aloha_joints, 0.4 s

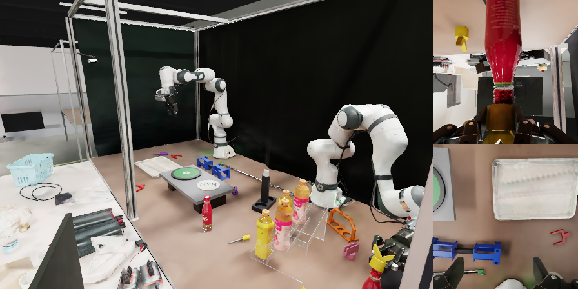R joints 8 -1 1 -93 -1 83 6, 502 -445 448, -15 -4 -99, 4 -100 3, 87. L joints 55 32 5 -108 -100 110 -41, 530 1014 201, 97 -16 -20, 16 99 -1, 39. Camera 1284 1222 755, -56 -78 -28, -82 58 0
[0.953, 0.560, 0.094, -1.892, -1.740, 1.912, -0.716, 0.44, 0.147, -0.019, 0.018, -1.616, -0.020, 1.451, 0.100, 1.00]

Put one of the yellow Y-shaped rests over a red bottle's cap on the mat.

[0.921, 0.549, 0.096, -1.876, -1.702, 2.000, -0.766, 0.00, 0.147, -0.019, 0.018, -1.616, -0.020, 1.451, 0.100, 1.00]
